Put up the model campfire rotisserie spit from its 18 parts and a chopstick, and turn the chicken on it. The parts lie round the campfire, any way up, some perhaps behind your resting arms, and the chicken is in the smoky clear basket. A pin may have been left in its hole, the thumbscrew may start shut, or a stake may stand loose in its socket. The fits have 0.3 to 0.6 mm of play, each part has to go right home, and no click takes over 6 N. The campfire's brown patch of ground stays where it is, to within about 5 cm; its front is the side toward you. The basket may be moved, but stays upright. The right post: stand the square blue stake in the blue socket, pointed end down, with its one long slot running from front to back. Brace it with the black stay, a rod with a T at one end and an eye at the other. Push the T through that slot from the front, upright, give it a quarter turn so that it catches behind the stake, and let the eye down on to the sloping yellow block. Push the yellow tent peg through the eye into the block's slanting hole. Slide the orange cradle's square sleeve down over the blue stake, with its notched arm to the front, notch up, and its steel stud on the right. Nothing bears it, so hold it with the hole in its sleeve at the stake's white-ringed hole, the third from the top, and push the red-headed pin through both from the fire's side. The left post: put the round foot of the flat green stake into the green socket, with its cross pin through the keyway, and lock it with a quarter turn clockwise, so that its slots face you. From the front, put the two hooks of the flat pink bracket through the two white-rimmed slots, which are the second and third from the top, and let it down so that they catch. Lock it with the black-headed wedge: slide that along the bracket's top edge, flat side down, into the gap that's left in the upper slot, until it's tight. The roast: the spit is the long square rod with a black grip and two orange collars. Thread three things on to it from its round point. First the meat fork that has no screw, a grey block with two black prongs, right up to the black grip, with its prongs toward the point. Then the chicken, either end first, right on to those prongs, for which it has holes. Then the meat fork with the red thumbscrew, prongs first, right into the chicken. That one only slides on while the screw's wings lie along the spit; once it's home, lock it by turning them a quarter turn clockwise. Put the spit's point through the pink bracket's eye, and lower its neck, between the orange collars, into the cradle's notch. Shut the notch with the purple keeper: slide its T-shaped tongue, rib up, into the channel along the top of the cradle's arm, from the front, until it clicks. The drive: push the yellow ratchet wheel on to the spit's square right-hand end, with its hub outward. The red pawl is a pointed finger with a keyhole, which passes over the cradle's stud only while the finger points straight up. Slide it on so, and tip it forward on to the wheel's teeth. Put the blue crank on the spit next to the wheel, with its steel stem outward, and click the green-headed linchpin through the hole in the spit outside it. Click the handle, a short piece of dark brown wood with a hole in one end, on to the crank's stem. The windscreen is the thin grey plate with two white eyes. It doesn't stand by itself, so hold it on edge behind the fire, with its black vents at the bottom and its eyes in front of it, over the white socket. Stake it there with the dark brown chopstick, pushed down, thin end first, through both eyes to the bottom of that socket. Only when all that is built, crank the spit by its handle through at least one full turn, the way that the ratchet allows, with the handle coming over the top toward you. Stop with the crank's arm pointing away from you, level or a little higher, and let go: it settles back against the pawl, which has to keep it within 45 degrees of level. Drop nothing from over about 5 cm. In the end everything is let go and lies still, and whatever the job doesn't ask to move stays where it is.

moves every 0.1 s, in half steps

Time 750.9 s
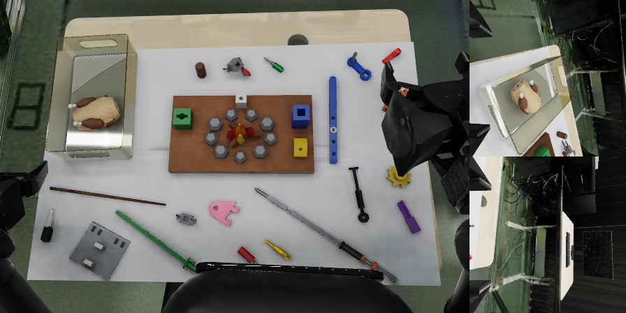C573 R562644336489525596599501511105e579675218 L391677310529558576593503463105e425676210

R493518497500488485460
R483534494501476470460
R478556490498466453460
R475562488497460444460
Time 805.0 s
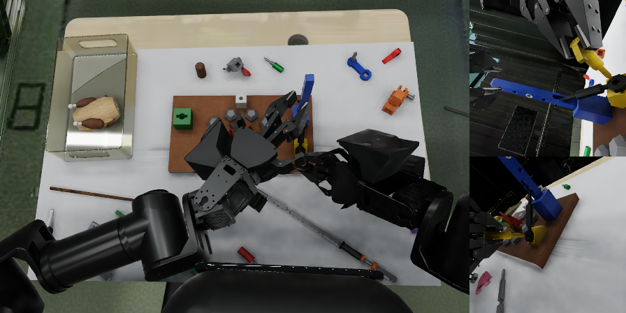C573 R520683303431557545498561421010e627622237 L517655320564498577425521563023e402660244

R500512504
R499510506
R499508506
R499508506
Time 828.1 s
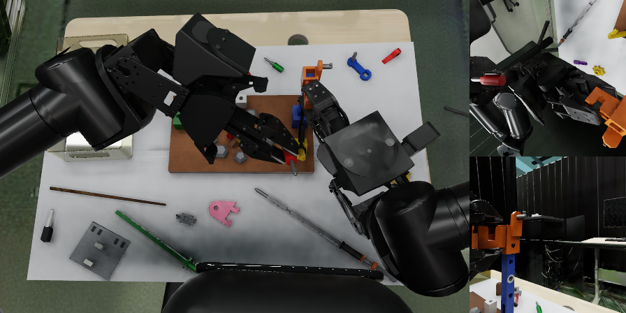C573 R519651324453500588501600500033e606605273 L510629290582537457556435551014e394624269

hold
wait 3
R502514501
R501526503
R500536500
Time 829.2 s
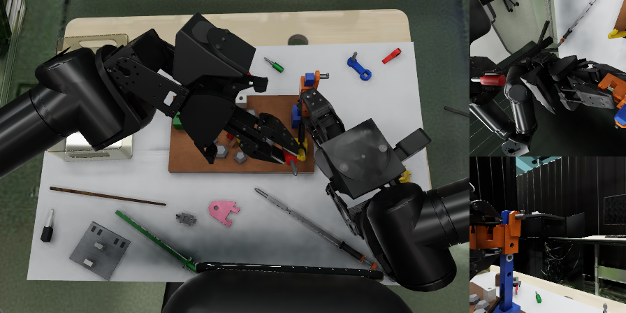C573 R519660324453500588501600501033e604610274 L510629290582537457556435551014e394624269

R499528497
R501520498
R501514498
R499508497
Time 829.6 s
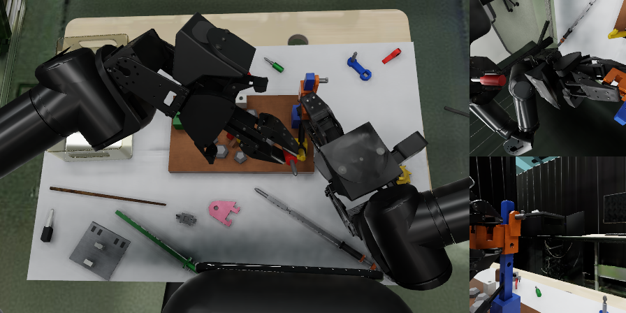C573 R520663324453500588501600500033e603612275 L510629290582537457556435551014e394624269

R499504497
hold
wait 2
L487486523492490507490
L476472546483480517490
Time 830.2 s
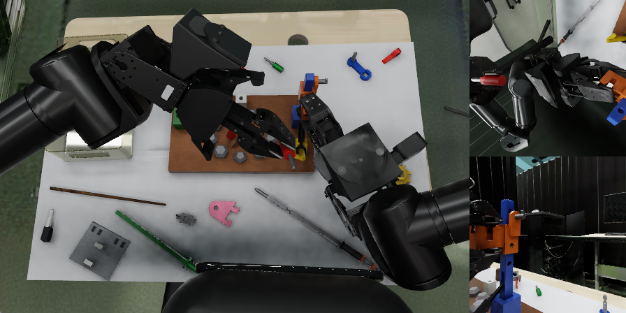C573 R520664324453500588501600500033e603612275 L508628293583539459556440557014e393622269

L474480570478468527490
L482494582472460536490
L486524582473456545490
L490544579475456548490
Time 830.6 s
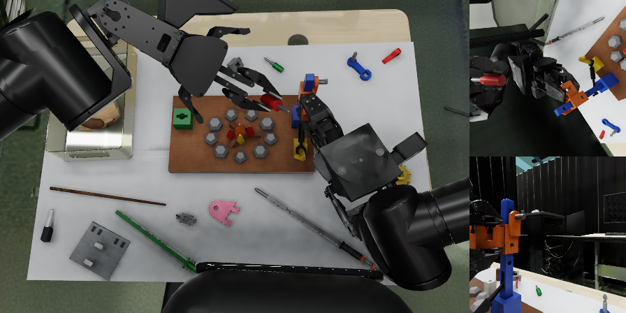C573 R520664324453500588501600500033e603612275 L504630310579556475548468582014e393613271

L490568568479456550490
L488582565483456552490
L485596552487458556490
L483602547491458558490
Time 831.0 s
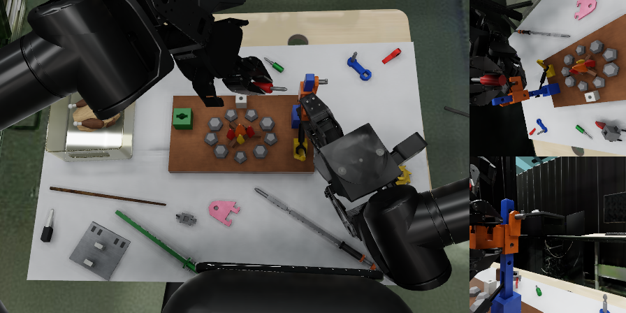C573 R520664324453500588501600500033e603612275 L501648323558581491525493597014e402606279

L487602538494462555490
L491602533497464554490
L509576519499474539490
L524552509500484524490
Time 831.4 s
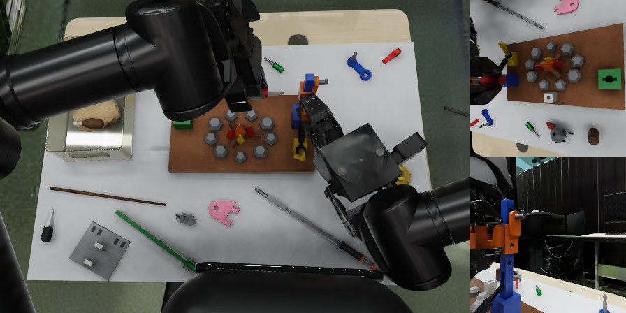C573 R520664324453500588501600500033e603612275 L501665329530595500504498600014e419604288

L529528505499492511490
L528518497497498505490
L516506499
L505504498
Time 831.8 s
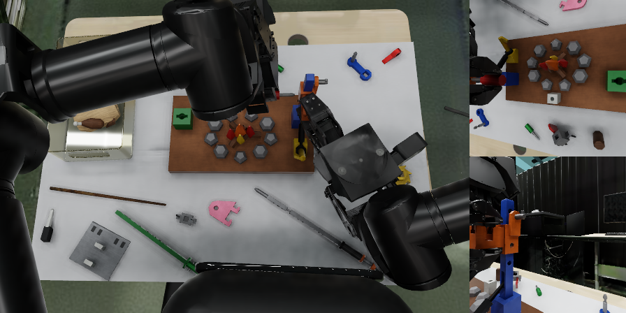C573 R520664324453500588501600500033e603612275 L505668329527596501502499600014e426604290

hold
hold
hold
hold
R500502500
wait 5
L507500499499500497490
L512498497
L514498498
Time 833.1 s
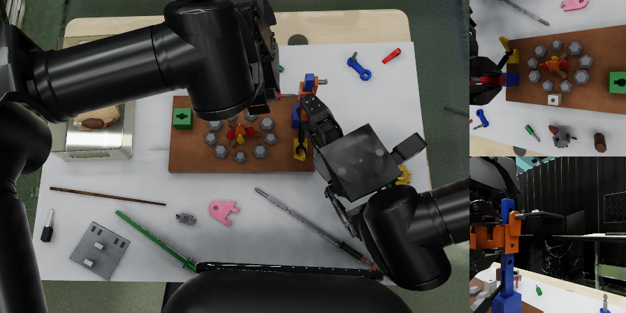C573 R520664324453500588501600500033e603612275 L506668329527596500502500600014e426605290

L513498500
L511498501
L511498501
L513498500e508484502
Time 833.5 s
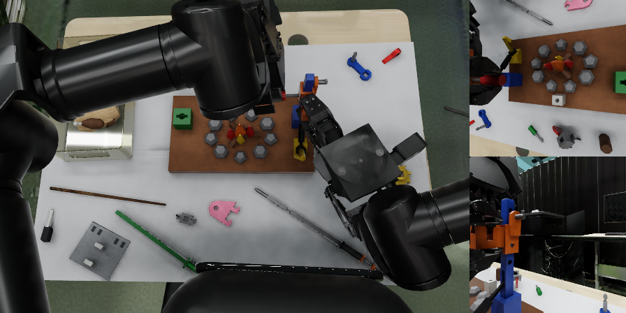C573 R520664324453500588501600500033e603612275 L508668329528596500502500600014e428605291

L513498500e508482502
L510496502
L509498500
L506498501
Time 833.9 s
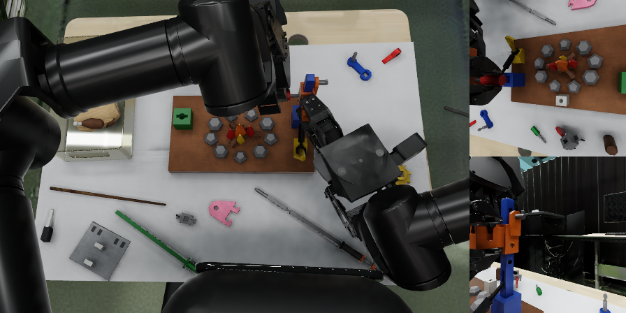C573 R520664324453500588501600500033e603612275 L510668329527596500502500600014e430603291

L504498500
hold
hold
R499500502500502500515
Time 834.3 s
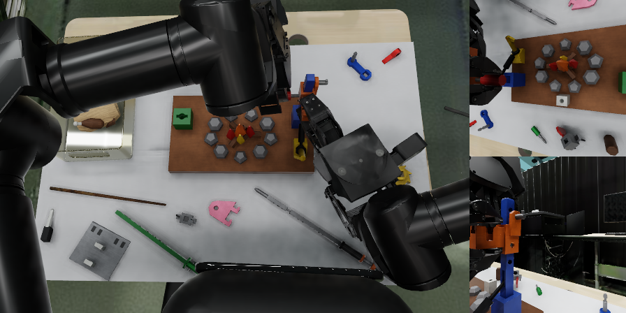C573 R520664324453500588501600500035e603612275 L510668329527596500502500600014e430603291

R499500502500502500515
R500500500500500500511
hold
hold
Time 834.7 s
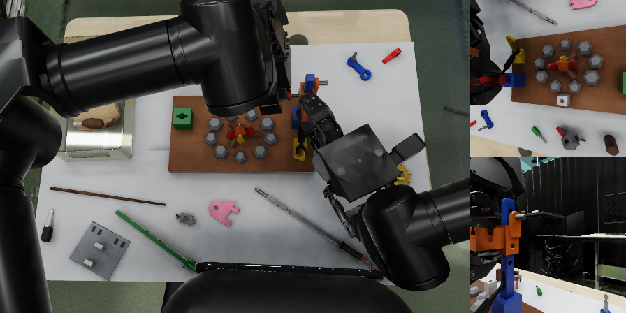C573 R519664324453500588501600500047e603613275 L511668329527596500502500600014e430603291

hold
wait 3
L506500501
L513500500
L518500499
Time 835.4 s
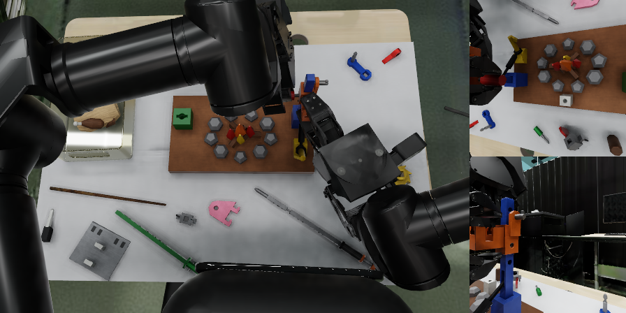C573 R519664324453500588501600500047e603613275 L512668329528596500502499600014e432603291

L516502499
L513502500
L513502500e517484501
L510502498e513482501
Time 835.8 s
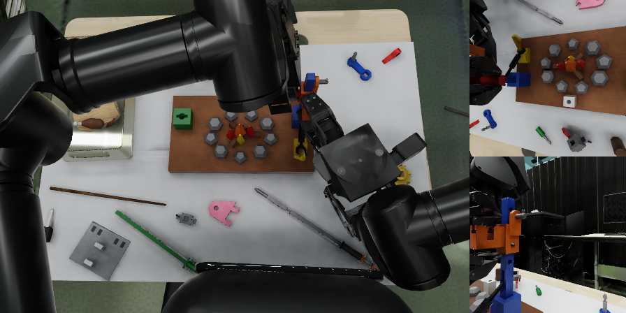C573 R520664324453500588501600500047e603613275 L514668329527596500500500600014e434602292

L509502500
L505502498
L499502497
hold
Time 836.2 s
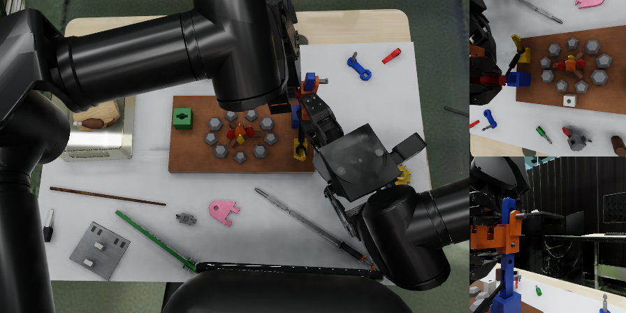C573 R520664324453500588501600500047e603613275 L514668329527596500501500600014e434601292

hold
hold
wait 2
L501502498499500502514
L501502498499500502508
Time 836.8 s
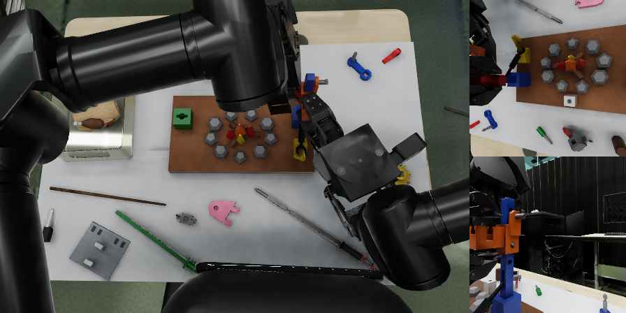C573 R520664324453500588501600500047e603613275 L515668328527596500502500600019e434601292

L501502498500500500506
L497500503
L497500503
L497502503
L495502502
L495502502
R508498488 L488482503
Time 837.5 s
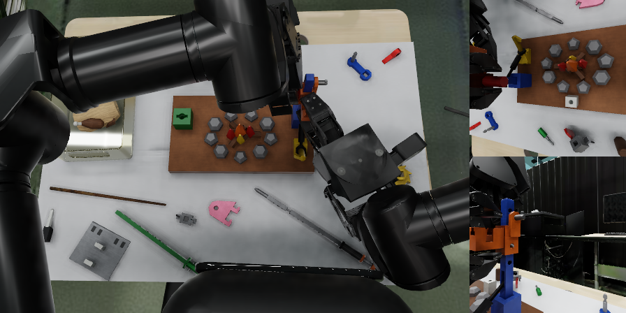C573 R520664324453500588501600500047e603613274 L515667328528596500502500600022e433600291

R514496474 L479462502498498499500
R522496462 L460446501498494495500
R524498454 L444446496498492490500
R522502457 L413458488492482479500
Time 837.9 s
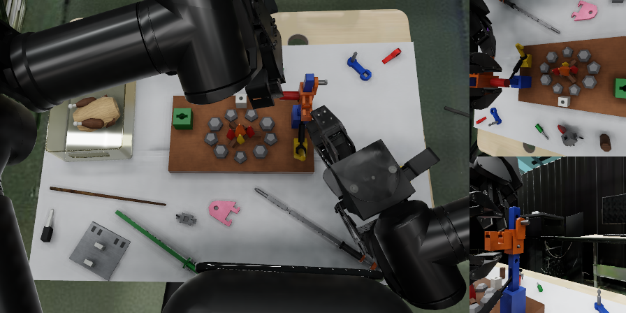C573 R524663316453500588501600501047e607613272 L506658327534594499498502600022e422598288

R519504465 L389470477489474471500e355516442
R511504481 L374488472488460464500e337538414
R503502493 L380494469489454457500
L386504469491446458500
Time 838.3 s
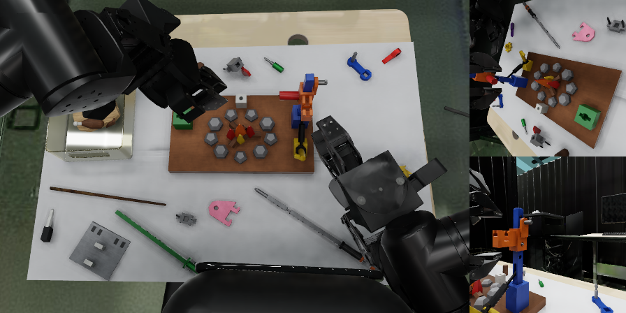C573 R526663313453500588501600500047e608613270 L482655322559581506471514595022e391605269

L394508471492440461500
L404512469490436465500
L408518471490434469500
L417522470488432473500
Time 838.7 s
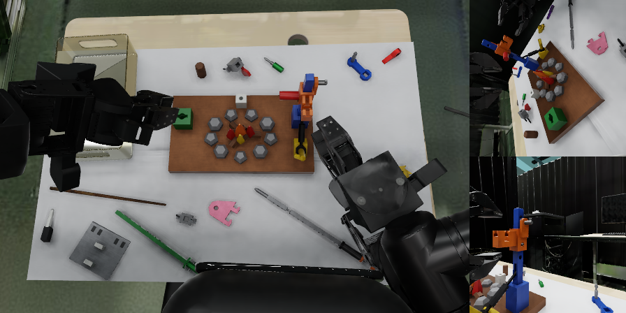C573 R526663313453500588501600500047e608613270 L462656318569564534436531570022e373608238

L419526469487430476500
Re492494507 L426534466482432481500
Re492494507 L431538464479432484500
L437538464476432485500
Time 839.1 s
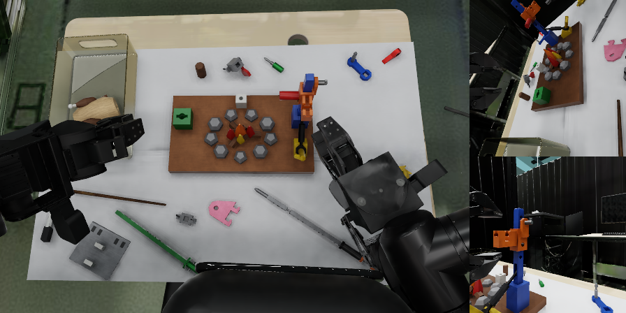C573 R526663313453500588501600500047e608613271 L447660313553561560416548526022e369600216

L440538463474434486500
L443540465470434488500e505464465
L445542466467434489500e506472483
L452544465465438490500
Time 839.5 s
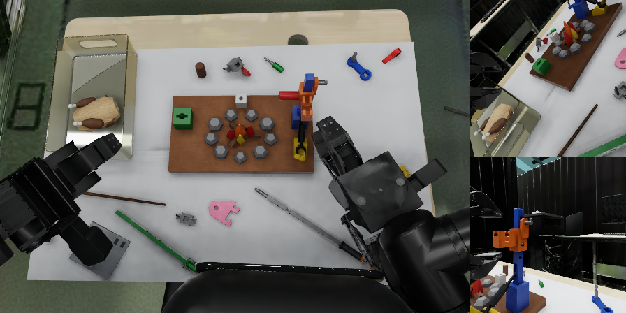C573 R526663313453500588501600500047e608612271 L434668307526571566421555473022e370595209

L454544466462438491500
L458546467458442491500
L462548467456444491500
L462550472455446492500
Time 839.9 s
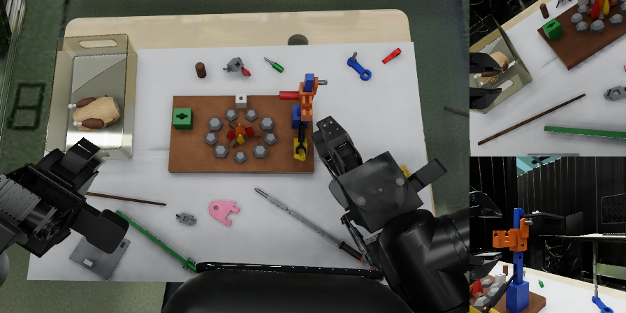C573 R526663313453500588501600500047e608612271 L424678300505588546447542426022e369599214

L465554471451448493500
L468558474450452494500
L473562478450458494500
L484558482456468495500
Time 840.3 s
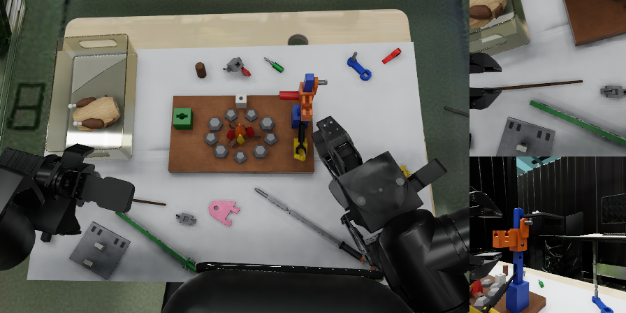C573 R526663313453500588501600500047e607612271 L419691293500599511477510403022e369608225

Re492494507 L488550488467474496500
Re492494507 L494528495483488499500
L494510499496496500500
hold
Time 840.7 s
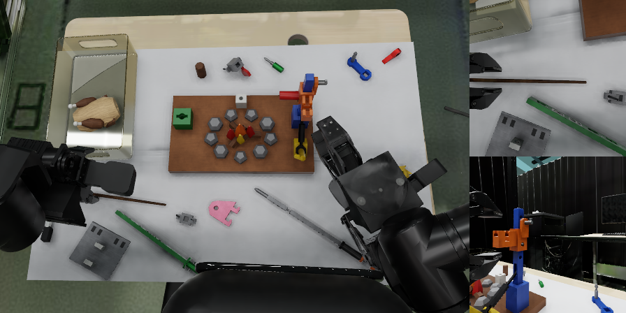C573 R526663313453500588501600500047e607611272 L418696292500600500485500401022e370611230

hold
hold
L498516499
L499530497498502499500
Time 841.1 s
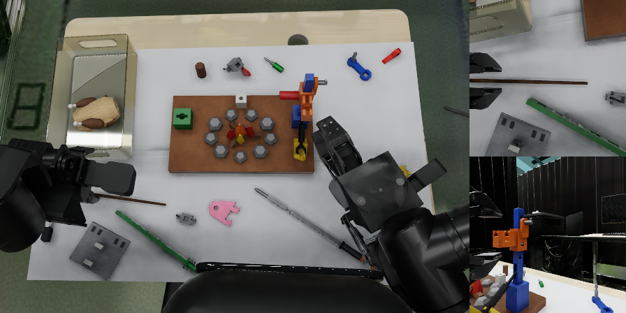C573 R526663313453500588501600500047e607611272 L417697292501600500485500401022e370612230

L500538496
L500536500
L501530498
L501522498
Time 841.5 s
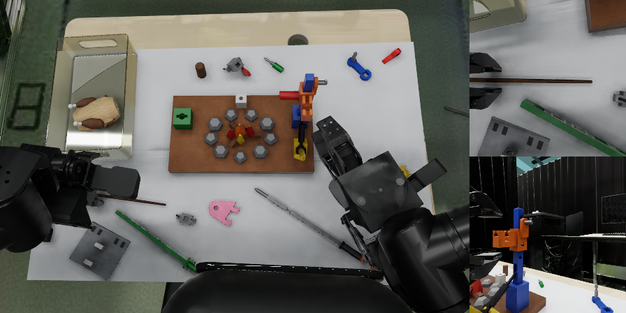C573 R526663313453500588501600500047e607611272 L417704292501600500485500401022e371614232

L500512500
L500506500
hold
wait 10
L500502500498500499478
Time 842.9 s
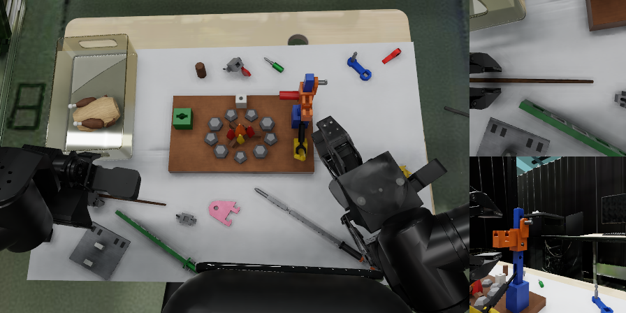C573 R526663313453500588501600500047e607611272 L417704292501600500484500401018e371614232

L500502500498500499478
L501504498497500501487
L501498498500500500495
L501498498500500500495
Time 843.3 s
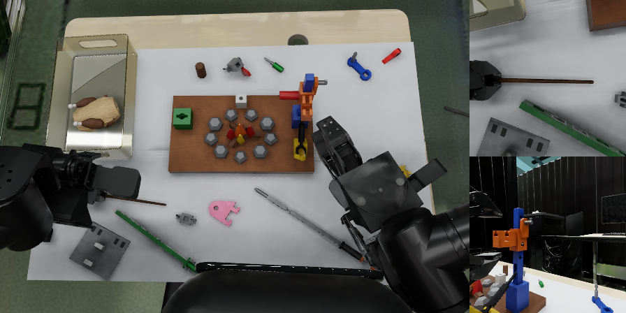C573 R526663313453500588501600500047e607611272 L417704292501600499485499401005e371614232

L501498498500500500495
hold
hold
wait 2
R491494487502488486471 L500478500
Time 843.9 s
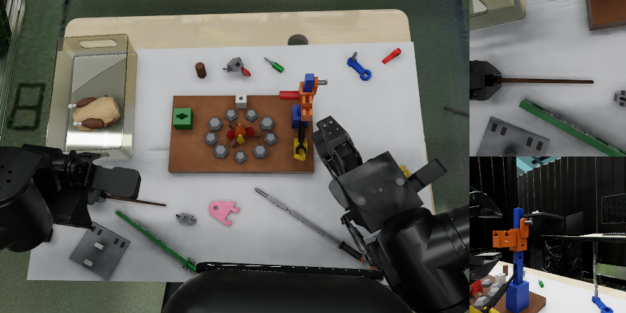C573 R525663312452501588503600501043e606609273 L418704291501600499485499401005e371614231

R479486475503474470471 L500456500
R472482465501462459479 L498436508504502500495
R475480464503456451494 L497426512506502501495
R477482463504452444500 L490418531517510506495
